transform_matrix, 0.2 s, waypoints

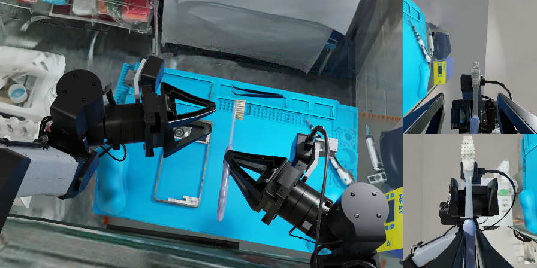R 325 -63 181, 48 88 -1, -1 0 -100, 13. L 390 -13 173, 25 -97 -1, 3 0 100, 58. Camera 0 3 852, 47 -2 -88, 12 -99 9
right matrix: 0.876 -0.009 0.482 0.325 -0.483 -0.002 0.876 -0.063 -0.007 -1.000 -0.006 0.181; gripper: 0.013
left matrix: 0.968 0.029 0.251 0.390 0.251 -0.005 -0.968 -0.013 -0.027 1.000 -0.012 0.173; gripper: 0.058

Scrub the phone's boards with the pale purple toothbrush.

right matrix: 0.877 -0.010 0.481 0.325 -0.481 -0.002 0.877 -0.063 -0.008 -1.000 -0.006 0.181; gripper: 0.000
left matrix: 0.970 0.019 0.243 0.399 0.243 0.008 -0.970 -0.029 -0.020 1.000 0.004 0.177; gripper: 0.044
